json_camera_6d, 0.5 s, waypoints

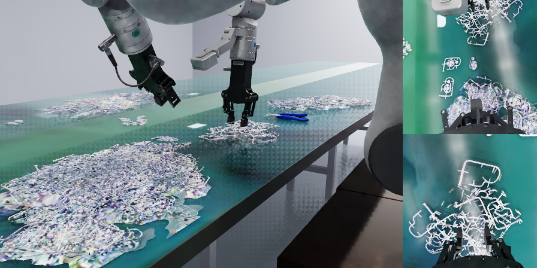R 85 -36 932, -5 98 18, -72 -16 67, 31. L -74 -65 728, 20 58 79, 76 42 -50, 0. Camera 224, 0 -97 -24
{"right": {"position": [0.085, -0.036, 0.932], "rotation": [-0.687, 0.094, -0.720, -0.725, -0.163, 0.670], "gripper": 0.031}, "left": {"position": [-0.074, -0.065, 0.728], "rotation": [0.622, -0.699, 0.353, 0.756, 0.419, -0.503], "gripper": 0.000}}

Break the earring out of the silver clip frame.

{"right": {"position": [0.084, -0.031, 0.932], "rotation": [-0.686, 0.094, -0.721, -0.725, -0.163, 0.669], "gripper": 0.045}, "left": {"position": [-0.074, -0.065, 0.727], "rotation": [0.624, -0.697, 0.353, 0.755, 0.421, -0.503], "gripper": 0.000}}
